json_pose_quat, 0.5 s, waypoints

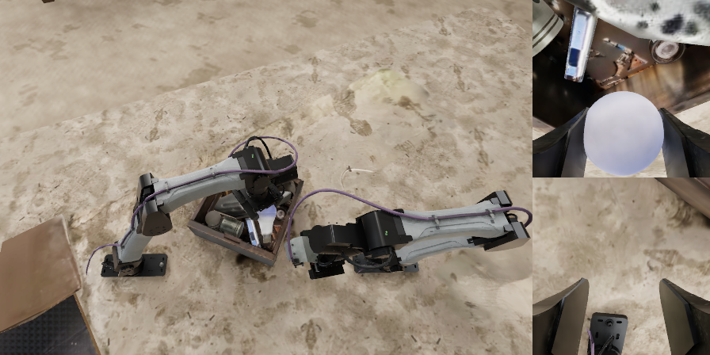R -9 -164 157, -2 48 -88, 98 16 7, 62. L 133 -19 139, 9 2 -100, 57 -82 3, 57. Camera -157 -30 919, 46 0 -89, -1 -100 -1
{"right": {"position": [-0.009, -0.164, 0.157], "rotation": [0.167, -0.620, -0.745, -0.182], "gripper": 0.062}, "left": {"position": [0.133, -0.019, 0.139], "rotation": [0.002, 0.954, 0.297, 0.047], "gripper": 0.057}}

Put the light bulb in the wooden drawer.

{"left": {"position": [0.129, -0.029, 0.079], "rotation": [0.031, 0.958, 0.279, 0.052], "gripper": 0.042}}
